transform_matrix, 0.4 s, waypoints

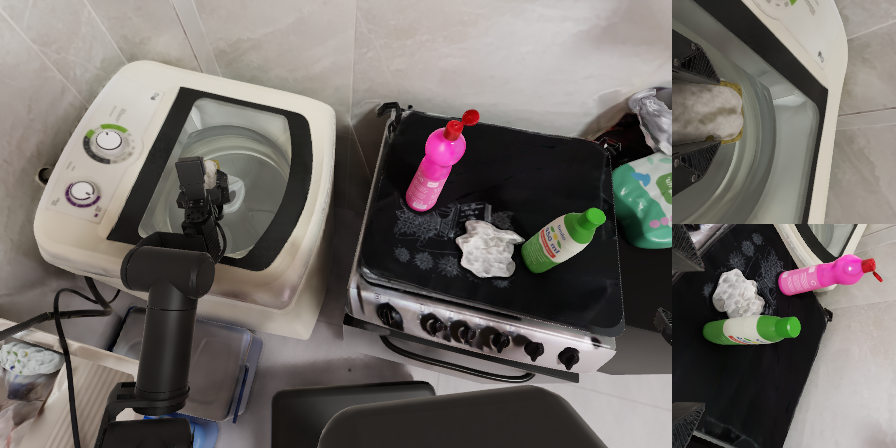R 262 -436 228, 74 31 -60, 38 -92 -1, 108. L 593 361 17, 84 24 -49, 20 -97 -14, 55. Camera 151 60 735, 40 -1 -92, -2 -100 0
right matrix: 0.556 0.383 0.738 0.262 0.224 -0.924 0.311 -0.436 0.800 -0.008 -0.599 0.228; gripper: 0.108
left matrix: 0.510 0.198 0.837 0.593 -0.018 -0.971 0.240 0.361 0.860 -0.138 -0.492 0.017; gripper: 0.055

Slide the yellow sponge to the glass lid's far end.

left matrix: 0.510 0.150 0.847 0.679 -0.043 -0.979 0.200 0.339 0.859 -0.139 -0.493 0.019; gripper: 0.044
